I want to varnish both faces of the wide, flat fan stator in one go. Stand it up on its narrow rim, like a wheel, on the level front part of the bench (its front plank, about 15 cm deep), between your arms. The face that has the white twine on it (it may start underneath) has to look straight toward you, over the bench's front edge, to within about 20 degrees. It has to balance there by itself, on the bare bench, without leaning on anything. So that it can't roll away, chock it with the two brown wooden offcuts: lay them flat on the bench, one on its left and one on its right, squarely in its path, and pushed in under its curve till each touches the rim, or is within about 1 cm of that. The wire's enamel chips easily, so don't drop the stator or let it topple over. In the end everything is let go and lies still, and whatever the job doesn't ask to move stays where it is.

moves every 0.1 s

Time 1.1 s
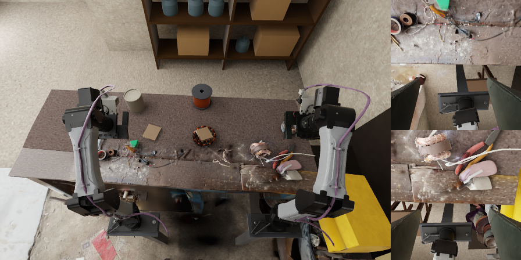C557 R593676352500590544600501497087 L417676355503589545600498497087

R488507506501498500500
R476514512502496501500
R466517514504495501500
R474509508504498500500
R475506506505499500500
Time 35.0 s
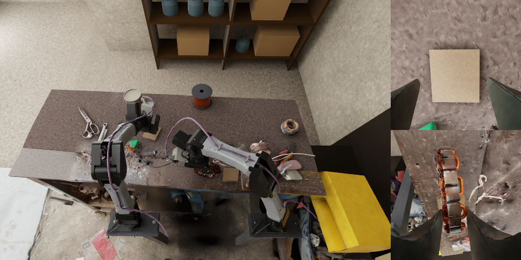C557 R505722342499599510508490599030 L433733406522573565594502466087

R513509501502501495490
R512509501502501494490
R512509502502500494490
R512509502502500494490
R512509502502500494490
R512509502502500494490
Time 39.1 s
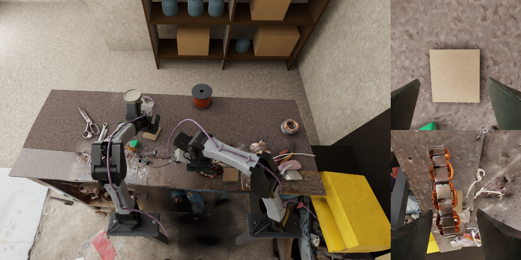C557 R508724343503599513508487599056 L433733406522573565594503466087

hold
hold
hold
R500486500503500504531 L500505500499500500500
R501473501505500508531 L500511500498500500500
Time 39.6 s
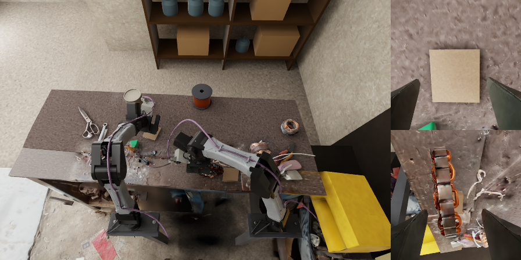C557 R508723342502599513508487599078 L433734406522573565594502466087

R514473500505499515518 L500516500497501500500
R527474499505499521500 L500519499496501500500
R543485495502497521500 L500518499496501500500
R550498497500497520500 L500516500497501500500
R539506495498496512500 L500510501
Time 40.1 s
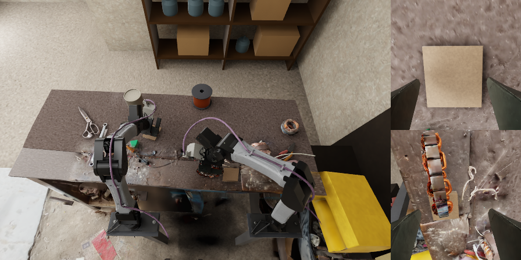C557 R515717343476595521513482597086 L433741405522576561594501466087

R537510491496494512500 L500504502
R537512492497494516500
R533509492497495513500
R530511492499494516500
R527518492499493518500
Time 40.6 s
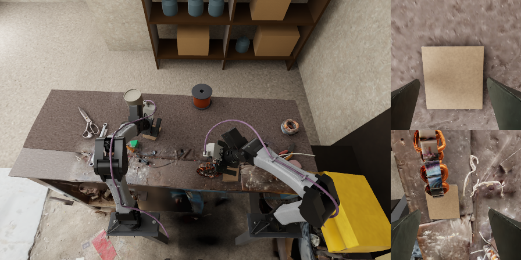C557 R530722343456588519514486598086 L433742405522576561594500466087

R525518489497494513500
R515519489498493512500
R507521491499493513500
R510524489498495511500
R507517489498496508500
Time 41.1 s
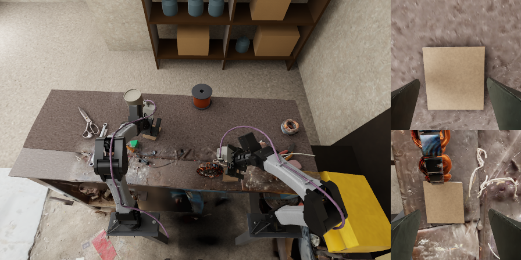C557 R535731342443581516513490599086 L433742405522576561594501465087

R504513490499496507500
R503511493500497506500
R505513492499498505500
R505512492499498504500
R505512492499499504500
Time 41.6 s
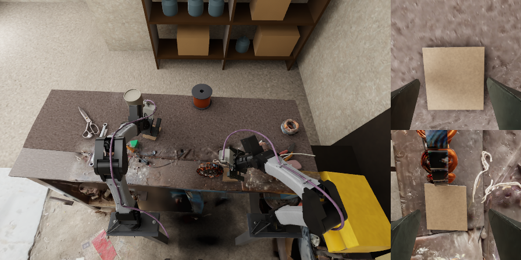C557 R535734342437576515511490599086 L433742405522576561594501465087

R505513493499499504500
R506514492498499503500
R506513492498499502500
R506511492
R506510492
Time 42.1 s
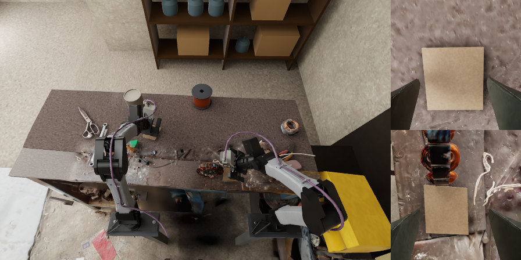C557 R535736342435574515510489599086 L433742405522576561594501465087

R506509493
R506509493
R506508493
R506509493
R504506495
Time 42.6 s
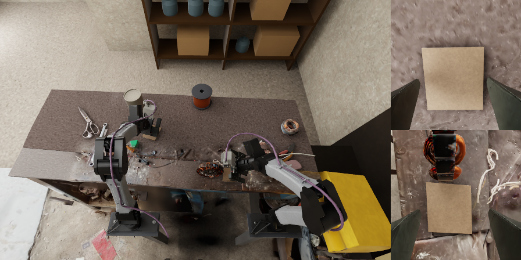C557 R536738340435575514510491599086 L433742405522576561594501465087

R502503497
hold
hold
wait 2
R500506500497500499500 L500502499499500500500
R500511501495500499500 L500503499
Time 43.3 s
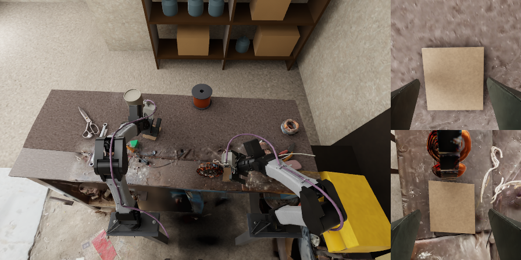C557 R537739339435575512510493599086 L433742405522576561594501465087

R500511501495500498500 L500503498
R499508502496500498500 L500504498
R498505503 L500505498498500500500
R498505504497500499500 L500506498
R498505505 L500506498
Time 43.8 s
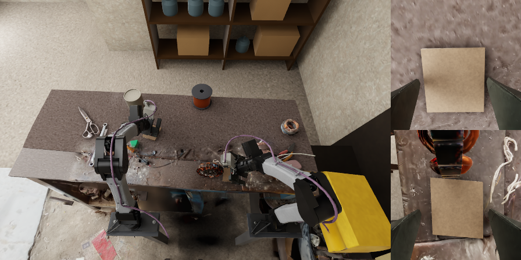C557 R537744338437577507510499599086 L433743406522577560594500465087

R498505505497500499500 L500506498
R497503506498500499500 L500506498498500500500
R497501507 L500506498
R496497508 L500504498
R496495509 L500501499
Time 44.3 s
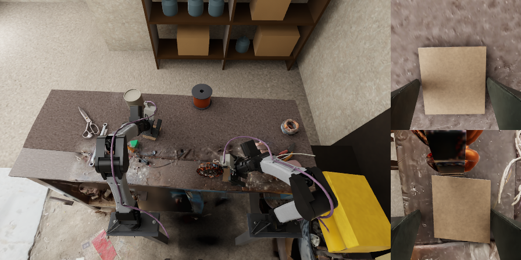C557 R538747337438579503510504599086 L433745405522578559594500465087

R496494509
R496494509
R496494509
R497496507 L500501498
R498498504
hold
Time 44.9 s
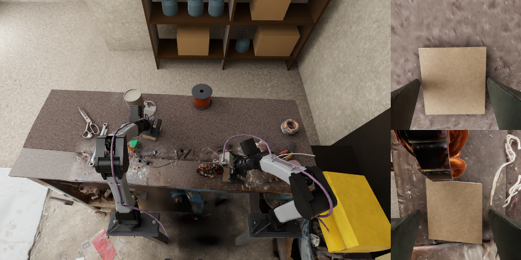C557 R537746339438578505510502599086 L433745405522578559594500465087

hold
hold
hold
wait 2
R500500500499500500469 L500501499499500500483
R500500500499500500469 L500501499499500500483
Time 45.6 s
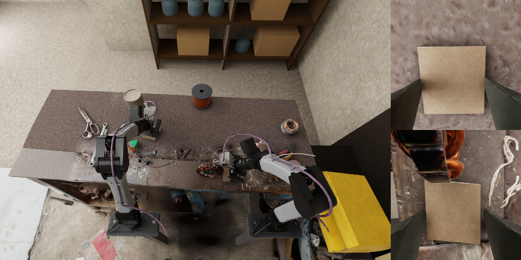C557 R537746340438578505510502599070 L433745405522578558594500465080

R500500499500500500482 L500500500500500500490
R501500498500500500490 L500500500500500500490
R501500498500500500490 L500500500500500500490
R501500498500500500490
R501500498
R501500498
R501500498
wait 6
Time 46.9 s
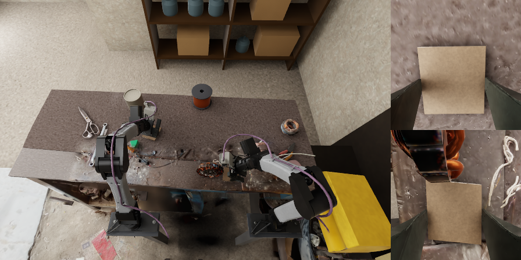C557 R537746340438578505510502599066 L433745405522578558594500465080

hold
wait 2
R498500499 L505487494500504500490
R497500499 L510474487500508500490
R496500499 L512469486501509500490
R495501499 L518461484504513500490
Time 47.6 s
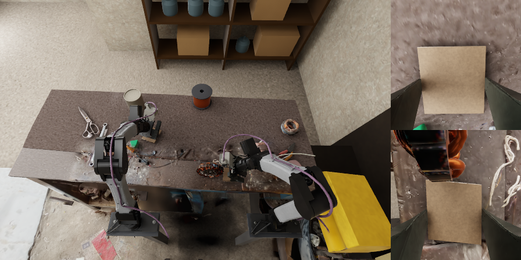C557 R537746340438578505510502599066 L434743400525582552592497461080

R493501499 L522455483506516500490
R493501498 L523457484507516499490
R493501498 L529466480507520499490
R492501498 L532478472506522499490
R493501499 L527487473504519499490
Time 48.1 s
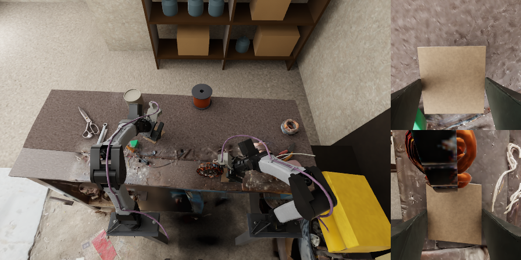C557 R534746339437578504509502600066 L441733393535580549582498443080

R494501499 L529493469503520499490
R494501500 L530495466503522499490
R495501500 L526495470503518499490
R496501500 L528493469503520499490
R496501500 L529494466503522499490
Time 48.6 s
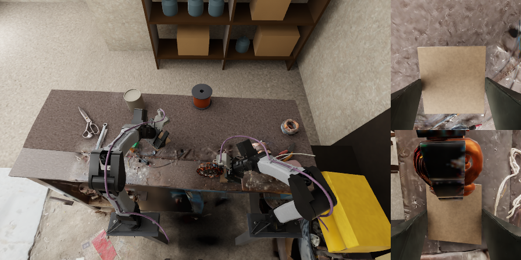C557 R533746338437578504510502600066 L449734382545580539568498427080

R496501501 L525495470503519499490
R497501501 L527495469504520498490
R498501501 L528496466503521498490
R498501501 L525496469503518498490
R498501501 L526496469503519498490
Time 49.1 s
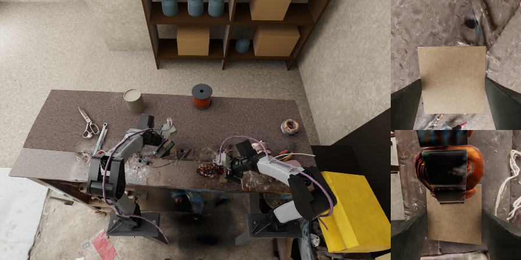C557 R532746338437578504510502599066 L457735372553580529551497414080

L527496465503521498490
L524496469502518498490
L526497468503520497490
L527498465503521497490
L523498467502518498490
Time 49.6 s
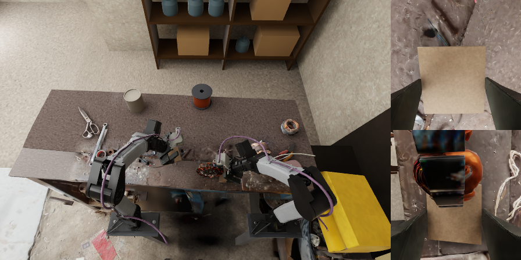C557 R532746338438578505511502599066 L466736361559580515528497404080

L524497466502519498490
L526498464502520497490
L522498468502517497490
L524501468502517497490
L526504469502517497490
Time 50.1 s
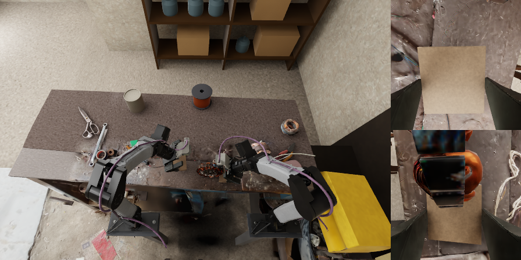C557 R532746338438578505511502599066 L475737350561579502507498400080

L525504470501516497490
L524507478501512497490
L522510484501508497490
L521514485500506498490
L513514484497503500490
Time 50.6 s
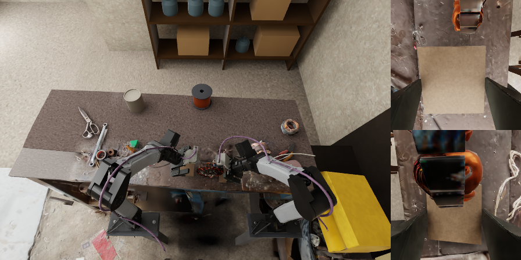C557 R532746338438578505511502599066 L484739346563578497493501400080

L509514486496501500490
L508513490
L508513490
L507513489497500501490
L506512489
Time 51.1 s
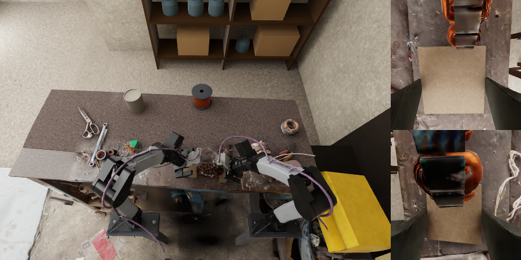C557 R532746338438578505511502599066 L487742345563577496492501400080

L506513490
L505513490
L502512491498499502490
L500509491498499502490
L499507492
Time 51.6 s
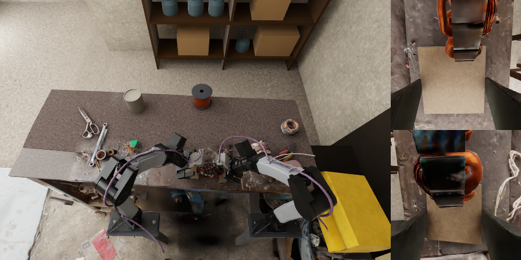C557 R532746338438578505511502599066 L489744344563577495493500400080

L499507492
L499507492
L499507492
L499505494
L499503497
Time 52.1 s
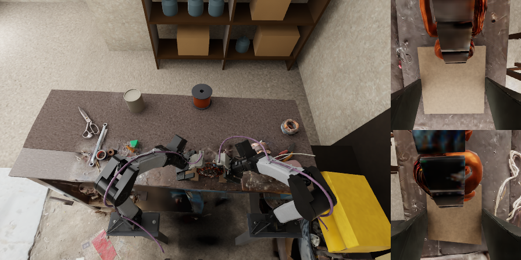C557 R532746338438578505511502599066 L489745342562578495493499400080

hold
hold
hold
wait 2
R499500500 L504501499
L506503499
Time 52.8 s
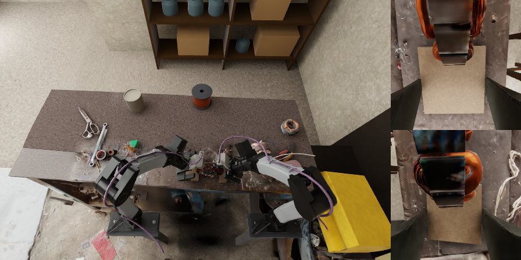C557 R532746338438578505511502599066 L490745342563578495493500400080

L505504498
R498500500 L504505498
R498500500 L505505497
L505504498
R498500501 L505504498
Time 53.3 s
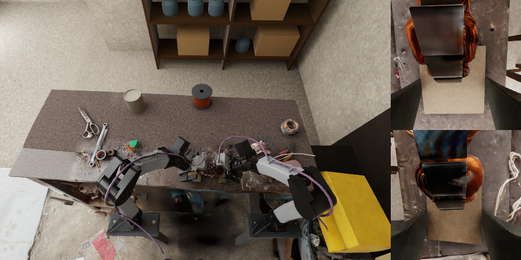C557 R532746338438578505511502599066 L492746342563578495492500400080

R498500501 L506503498
R498500501 L505502499
R498500501 L504501499
L502500500
hold
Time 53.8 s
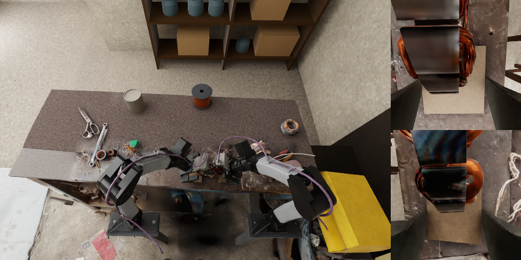C557 R531746338438578505511502599066 L493747341562578495493499400080

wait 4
L501499501
L501499501
L502498501
L502498501
L501498501
R500500501500500500522 L501498501500500499514
R500500500500500500522 L501498502500500499507
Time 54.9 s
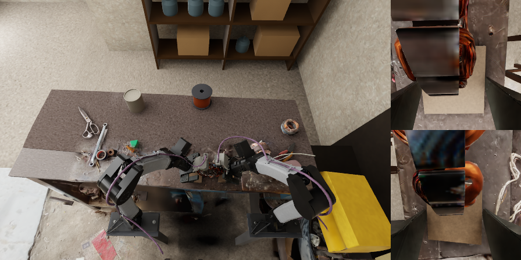C557 R531747338438579505511503599079 L493748341562578495493499400083

R500499501500500500516 L501498501500500499505
R499496501 L501498501
R498495501 L501498501
R498495501 L501498501
R498495501 L501498502
R498496501 L501499502
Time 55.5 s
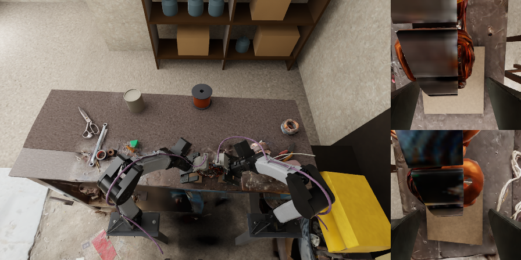C557 R531747338439579505511503599086 L493747341562578494493498400086

R498492501502500502500 L501495502501500499500
R498489501503500503500 L501493501502500499500
R498484501505500504500 L501487501504500498500
R499482499506500504500 L500481501505500496500
R504476498506500504500 L495469502507500495500
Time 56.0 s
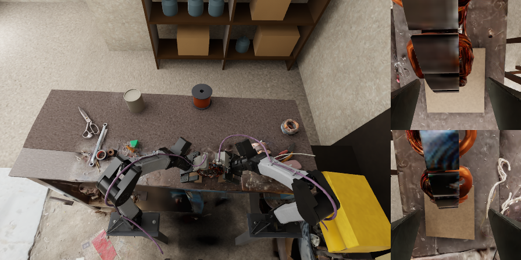C557 R531741340436576510511496599087 L494745341564577496493501400086

R510472495506500504500 L490462501507500495500
R524467495501500501500 L475458499503501499500
R535462497497499499500 L463456503500501501500
R539457504496499499500 L459452508500501501500
R537453508499497500500 L461449511502503500500
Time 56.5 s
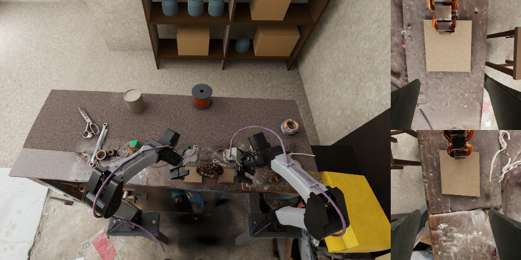C557 R544727335440580504514505599087 L481729340561579493496494400086

R522468508502496502500 L476464508504504499500
R507485509505495503500 L491479507507505497500
R500498504503496503500 L498492501505504498500
L497495499503503499500
L497495499
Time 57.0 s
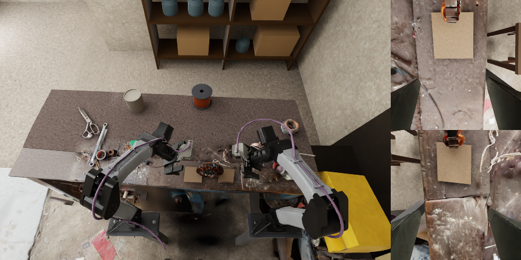C557 R548721337439579505510501599087 L478723342562578493493497400086

L497495498
L498495499
L498496499
R500502499
hold
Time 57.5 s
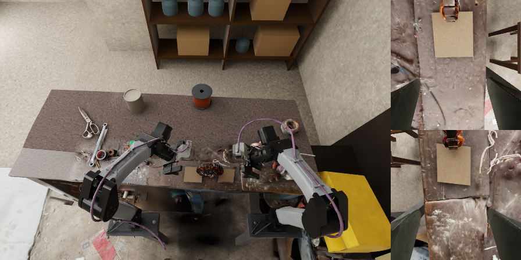C557 R548720337437578505510502599087 L477722342563578494492499400086

hold
hold
hold
hold
hold
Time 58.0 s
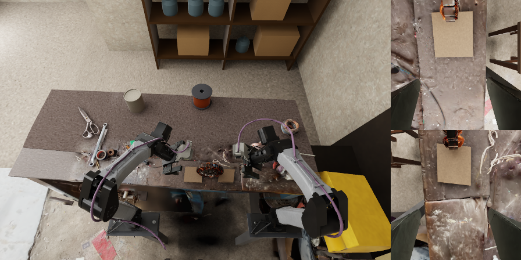C557 R548721337437578505510502599087 L477722342563578494492499400086

hold
hold
hold
hold
hold
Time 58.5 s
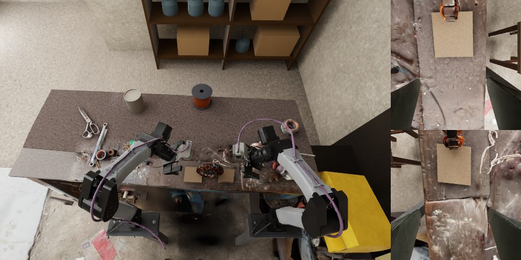C557 R548721337437578505510502599087 L477722342563578494492499400086

hold
hold
hold
hold
hold
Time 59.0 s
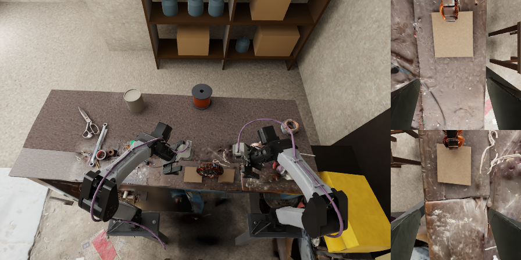C557 R548721337437578505510502599087 L477722342563578494492499400086

done
